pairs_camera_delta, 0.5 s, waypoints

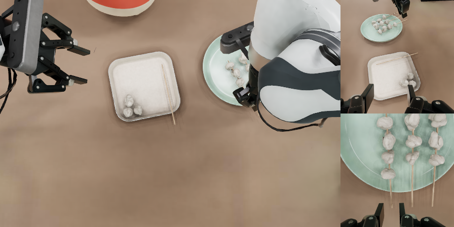R 197 -24 822, 8 42 90, 90 -42 12, 25. L -167 -89 703, 67 17 73, -5 98 -18, 52. Camera 858, 5 -19 -98

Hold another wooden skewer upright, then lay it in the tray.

R: position x=+0 y=+21 z=+45 rotation rx=-1.1 ry=+0.2 rz=+0.0 grip=-25 | L: position x=-1 y=+0 z=+0 rotation rx=-0.2 ry=+0.2 rz=+0.2 grip=-1
